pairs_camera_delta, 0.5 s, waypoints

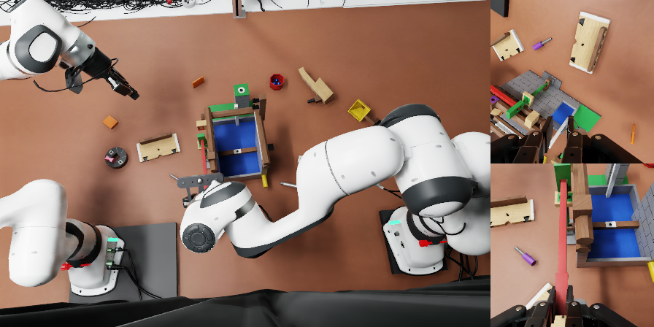R -117 91 1031, -7 -19 98, 99 -12 4, 15. L -349 -218 1045, 52 45 73, -44 -59 68, 21. Camera 1171, -1 -35 -94

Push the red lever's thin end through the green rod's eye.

R: position x=+0 y=-1 z=+1 rotation rx=-0.3 ry=-0.1 rz=-0.4 grip=-15 | L: position x=-1 y=+0 z=+0 rotation rx=-0.2 ry=-0.1 rz=-0.2 grip=-1
